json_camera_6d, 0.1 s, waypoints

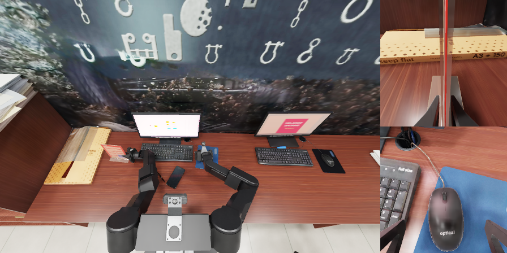R 95 210 1221, -11 -6 99, 99 -10 11, 89. L -522 225 1217, -99 0 14, 9 -78 62, 13. Camera 1173, 2 -62 -78
{"right": {"position": [0.095, 0.210, 1.221], "rotation": [-0.090, -0.994, -0.066, 0.990, -0.096, 0.105], "gripper": 0.089}, "left": {"position": [-0.522, 0.225, 1.217], "rotation": [-0.109, -0.630, -0.769, 0.094, -0.777, 0.623], "gripper": 0.013}}

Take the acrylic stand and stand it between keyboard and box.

{"right": {"position": [0.096, 0.212, 1.231], "rotation": [-0.079, -0.995, -0.062, 0.991, -0.085, 0.102], "gripper": 0.090}, "left": {"position": [-0.522, 0.225, 1.218], "rotation": [-0.107, -0.631, -0.769, 0.097, -0.776, 0.623], "gripper": 0.054}}
